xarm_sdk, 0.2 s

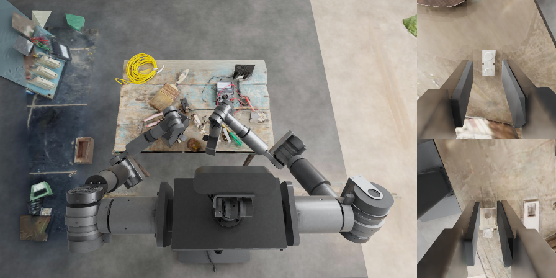R 366 14 23, 0 0 -100, 97 -25 0, 13. L 398 194 29, -1 -1 -100, -81 59 0, 21. Camera -43 55 1203, 35 -1 -94, 0 -100 1
right.set_servo_cartesian([365.5, 13.8, 23.4, 180.0, 0.2, 75.3])
right.set_gripper_position(133)
left.set_servo_cartesian([397.7, 193.6, 28.6, 180.0, -0.8, -126.0])
left.set_gripper_position(224)

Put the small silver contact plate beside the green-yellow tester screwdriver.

right.set_servo_cartesian([366.0, 14.3, 24.1, 180.2, 0.1, 75.4])
right.set_gripper_position(106)
left.set_servo_cartesian([397.7, 193.4, 28.6, 180.0, -0.8, -126.0])
left.set_gripper_position(221)
